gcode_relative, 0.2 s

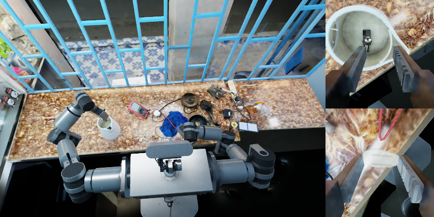R 294 -142 55, 1 0 -100, -84 -55 -1, 33. L 424 413 235, -2 -13 -99, -57 -81 12, 27. Camera -110 17 1332, 47 -1 -88, -6 -100 -2

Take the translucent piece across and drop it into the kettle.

T1 G91 G1 X4.8 Y6.1 Z2.3 A0.9 B-1.2 C2.7 S22.0
T2 G91 G1 X0.0 Y0.0 Z0.0 A0.0 B0.0 C0.0 S25.7
